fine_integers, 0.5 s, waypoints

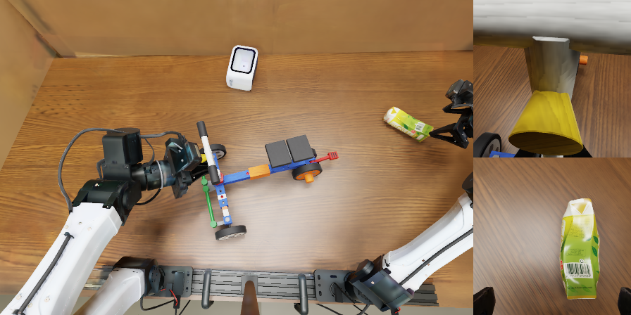R 396 -489 139, 34 42 -84, 81 -58 4, 85. L 248 100 200, 34 -84 -42, -92 -38 0, 14. Camera 42 6 748, 38 5 -92, 2 -100 -5
39625,-48856,13894,-24998,-13118,-7587,8491,24824,9976,19968,18620,-12424,11839,1426

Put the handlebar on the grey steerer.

40430,-51180,12143,-25585,-12166,-6927,8610,24836,9991,19974,18628,-12425,11845,0
